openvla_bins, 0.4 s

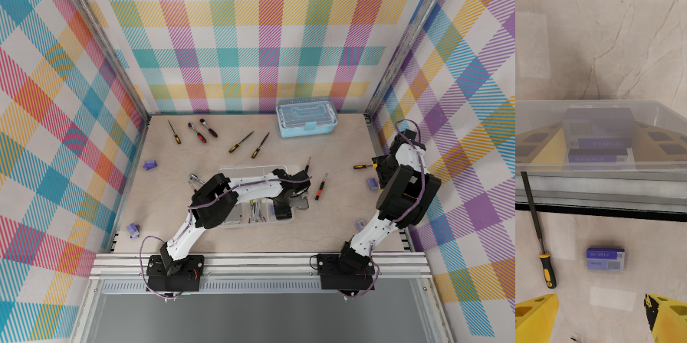R 489 20 988, 7 38 92, 8 92 -38, 73. L 101 155 990, 10 51 85, 9 85 -52, 50. Camera 950, -1 -51 -86

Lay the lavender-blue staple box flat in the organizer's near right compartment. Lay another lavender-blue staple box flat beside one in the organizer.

128 128 128 128 128 128 202 128 128 128 129 129 127 178
